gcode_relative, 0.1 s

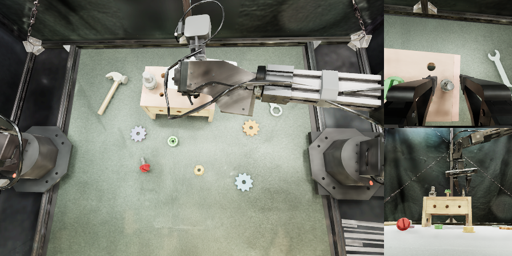R 197 -55 172, 49 -12 -87, 0 -99 14, 31. L 0 335 260, -1 -20 -98, 100 -1 -1, 49. Camera -58 -45 645, 25 5 -97, 2 -100 -5

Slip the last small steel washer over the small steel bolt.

T1 G91 G1 X-4.7 Y-0.7 Z9.8 A-0.2 B0.1 C0.3 S31.1
T2 G91 G1 X0.0 Y0.0 Z0.0 A0.0 B0.0 C0.0 S49.4
